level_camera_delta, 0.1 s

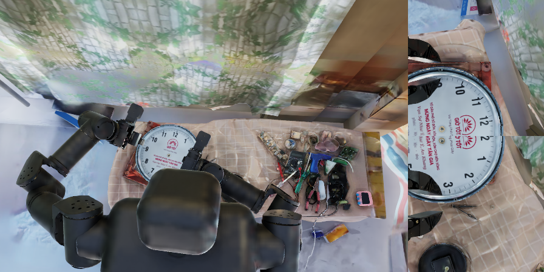R -16 1309 307, 9 98 18, 91 -1 -42, 27. L -277 1308 420, 9 98 19, 91 0 -41, 28. Camera 1420, 1 95 32, 100 -1 0

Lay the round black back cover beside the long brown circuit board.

R524495484494496502501 L495481501505501498518
